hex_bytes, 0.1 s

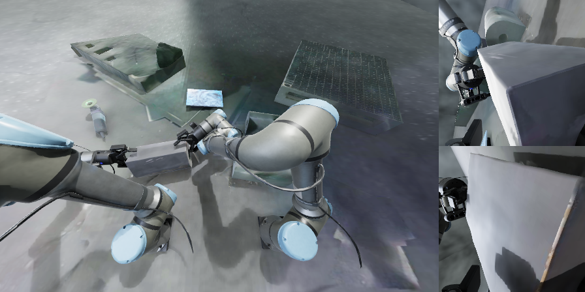R -213 618 305, -75 28 -60, 47 86 -18, 88. L -430 619 269, 93 32 20, -23 91 -35, 88. Camera 775, 1 88 47, 100 -1 0

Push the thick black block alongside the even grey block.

7F67F27FF8008008000008057F27FD80080080000C
